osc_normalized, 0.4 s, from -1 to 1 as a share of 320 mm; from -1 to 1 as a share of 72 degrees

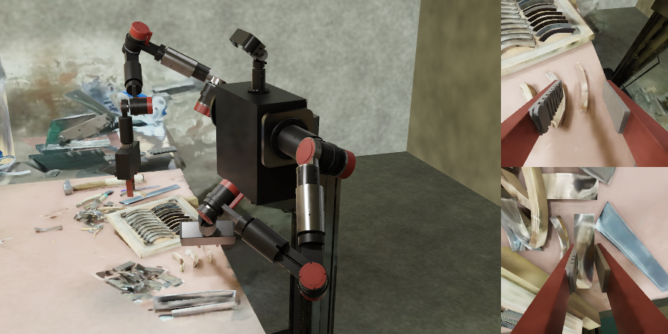R 381 -285 58, -1 0 -100, -51 -86 1, 17. L 292 177 59, -28 -71 -65, -93 37 1, 43. Base. Head -9 49. Camera 829 1532 814, -42 -84 -34, -90 44 0

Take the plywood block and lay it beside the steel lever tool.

[-0.004, 0.000, 0.051, -0.001, 0.002, 0.003, 1.00, 0.005, 0.009, 0.050, 0.000, 0.000, 0.000, -0.21, 0.000, 0.000, 0.000, 0.000, 0.000]
